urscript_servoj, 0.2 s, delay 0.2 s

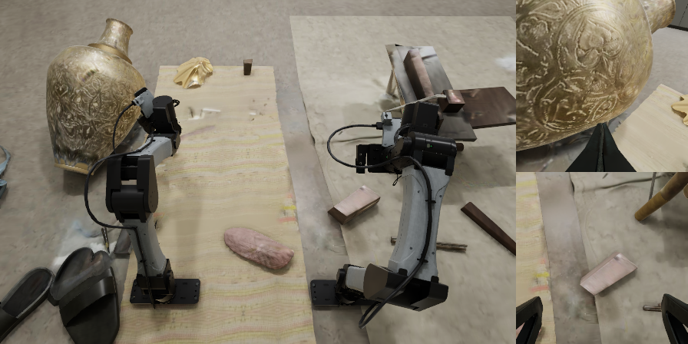R joints -13 76 97 -84 -6 -11, 271 -312 309, 47 -1 -88, -2 -100 0, 98. L joints 0 117 77 23 -44 -17, 553 385 195, 69 69 -21, 72 -69 9, 0. Camera -139 -10 950, 51 1 -86, 1 -100 0
servoj([-0.2265, 1.3250, 1.6998, -1.4616, -0.0985, -0.1842]) # right
rq_move(0) # right
servoj([0.0022, 2.0371, 1.3523, 0.3956, -0.7632, -0.2904]) # left
rq_move(255) # left

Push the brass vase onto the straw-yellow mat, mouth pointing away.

servoj([0.1122, 1.7242, 1.0886, 0.3201, -0.5440, -0.3884]) # left
